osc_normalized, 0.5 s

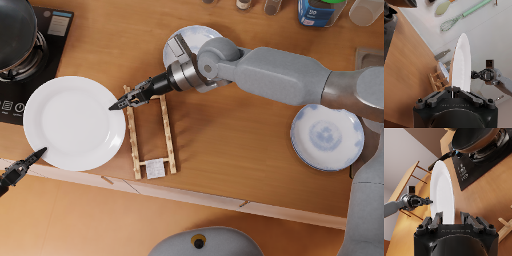R 500 166 174, -7 90 -44, 63 -31 -72, 36. L 428 373 121, 56 -82 -4, -40 -32 86, 3. Camera 152 27 1058, 28 -5 -96, -17 -99 0

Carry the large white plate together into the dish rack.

[-0.008, 0.064, -0.034, -0.001, -0.003, 0.002, 1.00, 0.000, 0.000, 0.000, 0.000, 0.000, 0.000, 1.00]
